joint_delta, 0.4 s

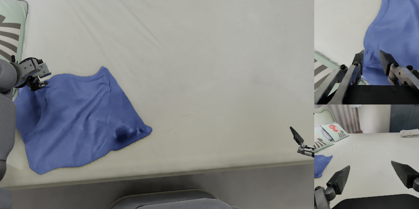R joints -100 74 85 102 28 -3 -67, 304 -448 287, 88 39 -25, 40 -92 -1, 88. L joints 25 -46 0 -67 22 15 69, 580 394 128, 29 -18 -94, -92 -33 -22, 32. Camera 115 25 1357, 26 -2 -97, -9 -100 0

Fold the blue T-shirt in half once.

L364373630734616387489499
